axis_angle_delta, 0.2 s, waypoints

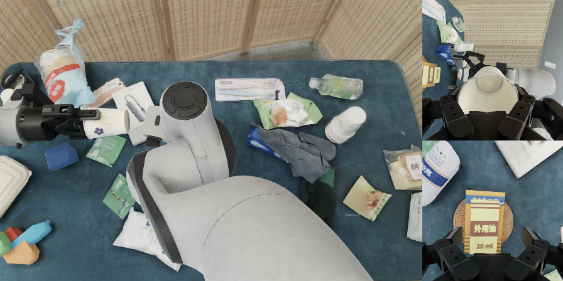R 457 -18 138, 12 3 -99, 96 -25 11, 85. L 484 170 260, -2 -100 0, 1 0 100, 68. Camera 204 -43 858, 34 -5 -94, -8 -100 2

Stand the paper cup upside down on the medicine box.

right position: 0.5 3.8 6.0; rotation: 0.90 0.14 0.41 14.7; gripper: 8.5
left position: 0.0 0.0 0.0; rotation: -0.08 -0.78 0.62 0.1
